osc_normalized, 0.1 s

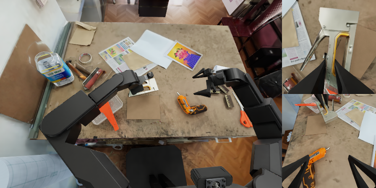R 589 -153 149, 12 74 -66, 98 -17 -2, 99. L 616 162 104, 21 -22 -95, -93 -35 -13, 21. Base. Camera 292 190 765, 39 -6 -92, -7 -100 4

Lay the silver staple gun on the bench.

[-0.017, 0.084, -0.004, 0.010, -0.001, 0.051, -0.99, -0.033, -0.084, -0.002, -0.026, 0.037, -0.065, 1.00, 0.000, 0.000, 0.000]
